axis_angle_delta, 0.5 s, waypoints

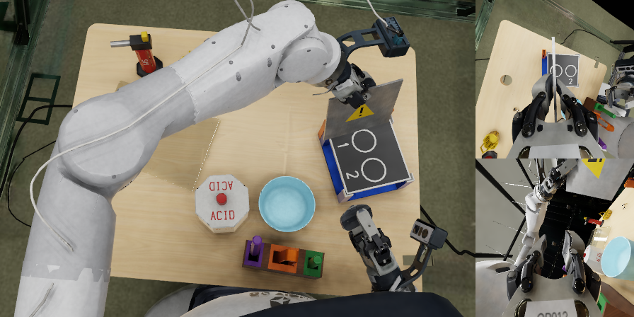R 295 -148 195, 77 49 40, 37 17 -91, 32. L 505 -152 226, 5 -63 -77, -91 -34 22, 4. Camera 125 50 1030, 29 2 -96, 8 -100 0

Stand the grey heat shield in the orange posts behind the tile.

right position: 0.0 0.0 -0.2; rotation: -0.70 0.68 0.22 0.4; gripper: 3.2
left position: 1.2 -1.5 -0.3; rotation: 0.44 -0.88 -0.20 8.4; gripper: 0.0
